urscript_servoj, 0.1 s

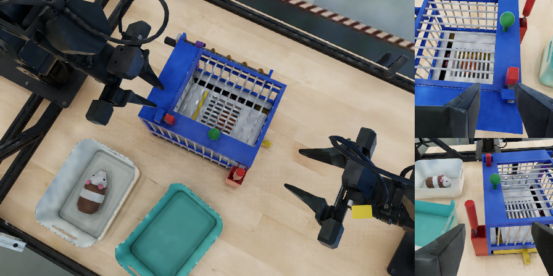R joints -1 62 43 -12 -2 2, 0 -105 236, -2 86 -51, 100 0 -4, 55. L joints 1 56 47 -38 -5 -4, 14 170 213, 8 -69 -72, -99 -11 -1, 30. Camera -119 -3 732, 20 10 -97, 45 -89 0
servoj([-0.0241, 1.0763, 0.7588, -0.2131, -0.0401, 0.0289]) # right
rq_move(80) # right
servoj([0.0147, 0.9725, 0.8290, -0.6577, -0.0786, -0.0719]) # left
rq_move(160) # left

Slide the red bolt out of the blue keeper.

servoj([-0.0365, 1.4670, 1.1945, -0.4867, -0.0444, -0.0113]) # right
rq_move(127) # right
servoj([-0.0202, 1.1652, 1.0027, -0.8072, -0.0304, -0.0433]) # left
rq_move(165) # left
